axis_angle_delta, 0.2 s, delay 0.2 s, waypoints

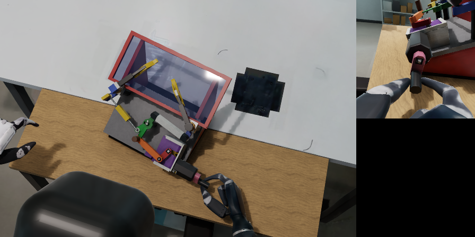R 370 -89 56, 21 94 -25, 98 -18 13, 14, tips 1 94 167, 1 132 180, -12 97 120, -32 101 120, -51 103 119. L 310 324 214, 53 -50 -69, 82 8 57, 38, tips -13 106 157, -14 165 162, 5 116 106, 20 117 104, 41 119 105. Camera -16 -147 1315, 39 13 -91, 31 -95 0

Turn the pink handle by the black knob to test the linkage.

right position: 1.8 -0.3 1.0; rotation: -0.36 -0.46 -0.81 0.7; gripper: 0.0; thumb: 0.0 -0.1 0.0; index: 0.0 0.0 0.0
left position: 0.1 -0.2 0.2; rotation: -0.05 -0.94 -0.34 0.6; gripper: 4.0; thumb: 0.0 0.2 -0.1; middle: 0.0 0.0 0.0
